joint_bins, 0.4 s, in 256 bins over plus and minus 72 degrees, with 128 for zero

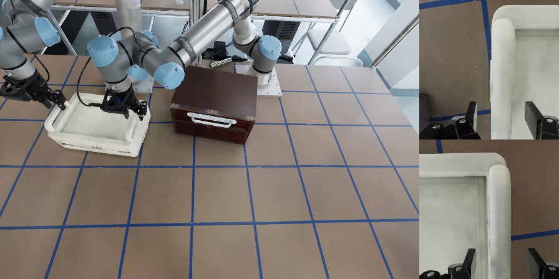R joints 40 -100 127 -118 -89 -42, 348 -573 154, 0 0 -100, -14 -99 0, 56. L joints -138 -125 -71 -74 91 -41, 393 -251 153, 0 0 -100, -13 -99 0, 56. Camera 876 8 809, -50 7 -86, 3 100 6

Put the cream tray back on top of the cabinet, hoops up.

128 128 128 127 128 128 129 128 128 128 129 128 128 127
